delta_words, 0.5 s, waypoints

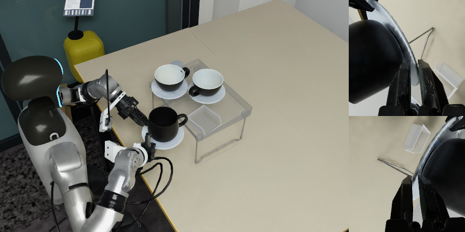R -58 839 656, 32 59 74, 4 -79 61, 8. L -84 841 746, 71 59 -38, -43 80 43, 8. Camera 1020, 0 73 68, 100 -1 0

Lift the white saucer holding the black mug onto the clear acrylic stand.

R right 78 up 14 away 47 tipaway 1 ccw 9 tipleft 1 close 8 L right 67 up 18 away 41 tipnear 1 ccw 9 close 8
